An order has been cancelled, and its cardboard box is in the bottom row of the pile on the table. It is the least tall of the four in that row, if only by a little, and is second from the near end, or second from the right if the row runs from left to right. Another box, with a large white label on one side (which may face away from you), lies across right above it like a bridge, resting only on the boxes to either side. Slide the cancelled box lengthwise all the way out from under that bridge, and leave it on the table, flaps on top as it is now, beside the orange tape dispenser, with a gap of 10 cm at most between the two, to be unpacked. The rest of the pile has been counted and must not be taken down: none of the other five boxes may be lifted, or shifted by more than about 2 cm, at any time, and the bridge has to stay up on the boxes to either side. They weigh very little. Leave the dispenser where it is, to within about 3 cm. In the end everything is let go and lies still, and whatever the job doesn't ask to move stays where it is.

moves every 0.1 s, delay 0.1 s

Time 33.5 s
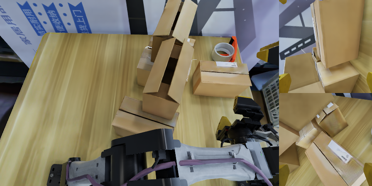C563 R592606338422550537561551561094 L567625297513533593493594468094

hold
hold
hold
hold
hold
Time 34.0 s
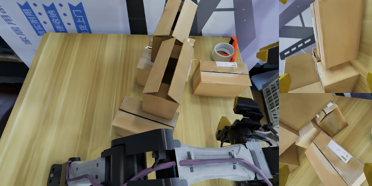C563 R592606338422550537561551561094 L567625297513533593493594468094

hold
hold
hold
hold
hold
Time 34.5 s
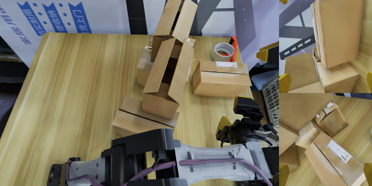C563 R592606338422550537561551561094 L567625297514533593494594468094

hold
hold
hold
hold
hold
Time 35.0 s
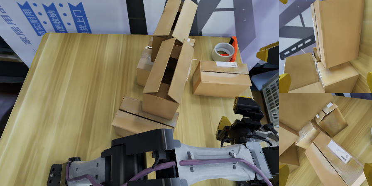C563 R592606338422550537561551561094 L567625297514533593494594468094

done
